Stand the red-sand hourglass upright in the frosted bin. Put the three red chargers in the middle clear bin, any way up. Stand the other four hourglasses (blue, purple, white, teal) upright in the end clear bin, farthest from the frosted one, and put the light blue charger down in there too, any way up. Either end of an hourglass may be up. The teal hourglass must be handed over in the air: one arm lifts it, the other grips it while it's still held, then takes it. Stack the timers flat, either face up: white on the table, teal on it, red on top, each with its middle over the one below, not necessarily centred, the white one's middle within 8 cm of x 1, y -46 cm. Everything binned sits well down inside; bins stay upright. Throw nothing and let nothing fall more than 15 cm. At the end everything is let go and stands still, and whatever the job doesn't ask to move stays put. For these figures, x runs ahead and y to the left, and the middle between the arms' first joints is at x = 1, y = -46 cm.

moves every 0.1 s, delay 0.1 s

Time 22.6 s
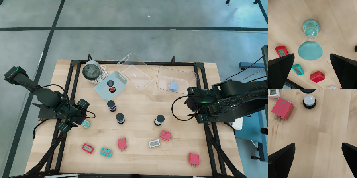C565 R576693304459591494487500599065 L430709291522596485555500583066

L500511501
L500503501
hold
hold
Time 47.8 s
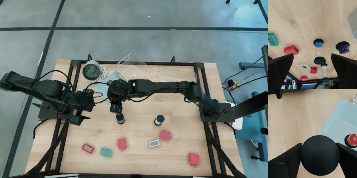C565 R474693321437577511517500598045 L447693300541591489527500596069

R562475525500496499490
R564480526500496499490
R566490527500497499490
R567493528500497499490
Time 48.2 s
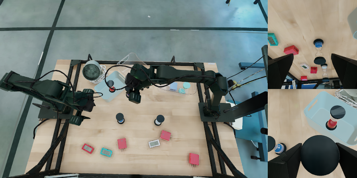C565 R498682332437578508513500599045 L447693300541591489527500596069

R568496528
R567496528501500500490
R568502528501503500490
R568504529500504500490
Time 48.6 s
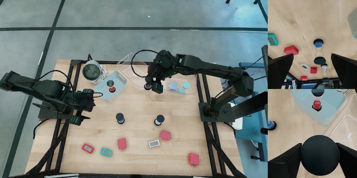C565 R526679343437577508512500599045 L447693300541591489527500596069

R563517526500506500490
R558524525500508500490
R539540516500505500490
R523550509
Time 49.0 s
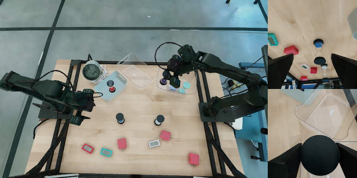C565 R550685354438577513521500598045 L447693300541591489527500596069

R508550503
R503545502
R499533500
R499525499
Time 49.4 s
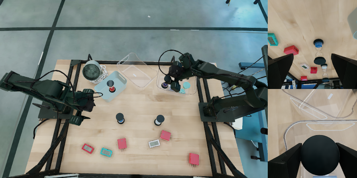C565 R554703355437577514521500598045 L447693300541591489527500596069

R499516500
R500512500
R501507499
R501503500
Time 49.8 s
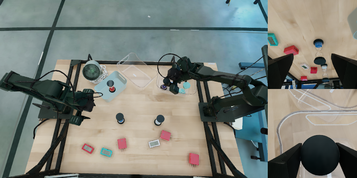C565 R554710355437576513521500598045 L447693300541591489527500596069

hold
hold
hold
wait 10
R499499500500501500521
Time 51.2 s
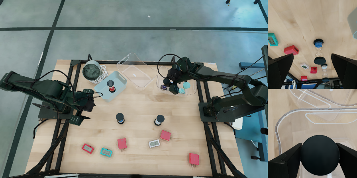C565 R554710355437577513521500598045 L447693300541591489527500596069

R499499499500501500521
R499499500500500500519
hold
hold
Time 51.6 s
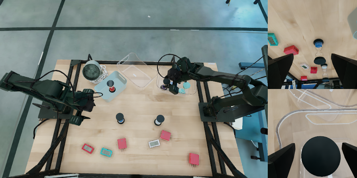C565 R554710355437577514522500598065 L447693300541591489527500596069

hold
hold
R499487499
R499474499
R485470487499499499500
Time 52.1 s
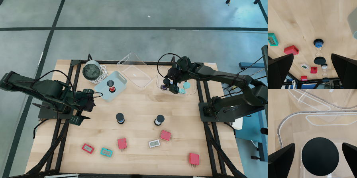C565 R554707355438577513521500598065 L447693300541591489527500596069

R472473477498497498500
R455483463497496497500
R446494456496497495500
R440499452497501494500
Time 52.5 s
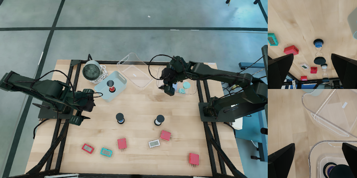C565 R540698344440579509517502599065 L447693300541591489527500596069

R441499454497505495500
R441501453498508495500
R440501453499509496500
R440500454500510497500
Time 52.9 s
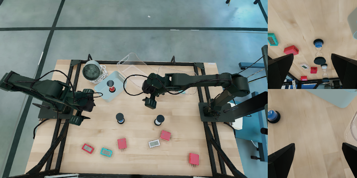C565 R516699325447584510524504597065 L447693300541591489527500596069

R441499453500510497500
R444501456500509498500
R447503459501508499500
R462507471501506500500
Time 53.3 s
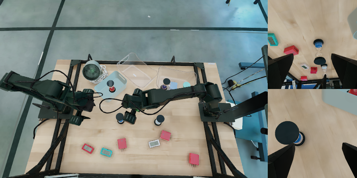C565 R493700307452586517536502593065 L447693300541591489527500596069

R475509480501503500500
R489506493
R497502497
hold
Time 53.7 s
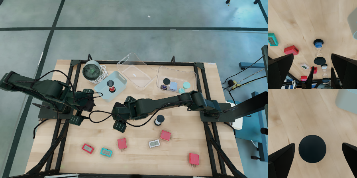C565 R484703300453586520539500592065 L447693300541591489527500596069

hold
hold
R501499498
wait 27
R495512497500501500500
R491526493500502500500
R493528495
R497522498
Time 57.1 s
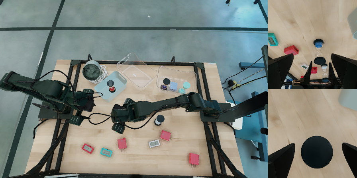C565 R482709299453586521541500591065 L447693300541591489527500596069

R499509499
R500504500
hold
hold
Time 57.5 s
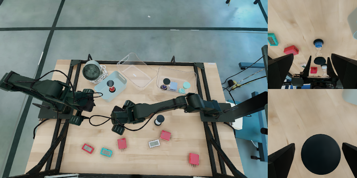C565 R482713299453586521541500591065 L447693300541591489527500596069

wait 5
R500500500500500500460
R500500500500500500460
R501500500500500500460
R500501500500500500460
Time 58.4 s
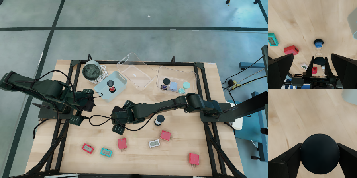C565 R482713299453586521541500591045 L447693300541591489527500596069

R500499500500500500460
R500501500500500500460
R502488502
R505474506500501500490
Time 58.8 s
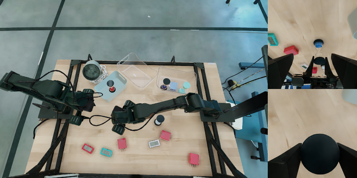C565 R482712299454586521541500591045 L447693300541591489527500596069

R515467515500504500490
R524469523500505500490
R518485516500503500490
R505496507
